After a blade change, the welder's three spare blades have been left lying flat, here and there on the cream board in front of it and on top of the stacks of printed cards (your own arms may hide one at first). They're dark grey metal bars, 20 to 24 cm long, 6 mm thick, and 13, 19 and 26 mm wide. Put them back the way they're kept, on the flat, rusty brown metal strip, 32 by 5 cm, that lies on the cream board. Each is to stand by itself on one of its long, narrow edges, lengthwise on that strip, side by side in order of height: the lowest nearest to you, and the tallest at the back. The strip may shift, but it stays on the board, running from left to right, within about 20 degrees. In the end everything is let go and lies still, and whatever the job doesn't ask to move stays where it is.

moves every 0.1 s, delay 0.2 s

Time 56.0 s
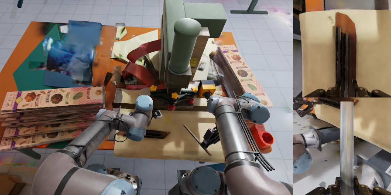C557 R570719321438561450567574507026 L497749355500600500510500599023

hold
hold
hold
hold
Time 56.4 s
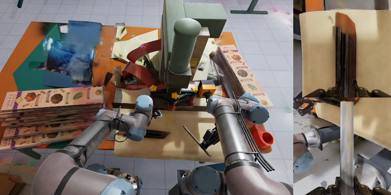C557 R569719319438560449567574506026 L497749355500600500510500599023

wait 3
L509498500501503498500
L535492499505512491500
L572481494510524480500
L611465484516538470500
L598468484514533473500
L617454466518542467500
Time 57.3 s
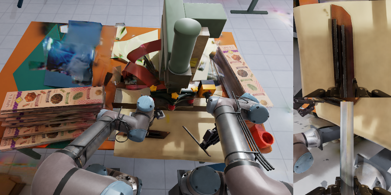C557 R569719319438559449567574506026 L504747355507600504519495598023

L625440447521548464500
L600449452517540470500
L600440437519543468500
L587440431517541470500
